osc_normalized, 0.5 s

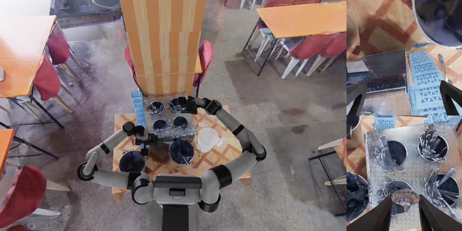R 471 -27 440, 8 63 -77, 99 6 16, 32. L 307 188 268, 1 1 -100, -2 100 1, 89. Camera -121 23 1398, 50 0 -87, 4 -100 2

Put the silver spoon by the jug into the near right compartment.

[0.046, 0.121, -0.041, 0.112, 0.088, -0.046, 0.44, 0.000, 0.000, 0.000, 0.000, 0.000, 0.000, -0.99]
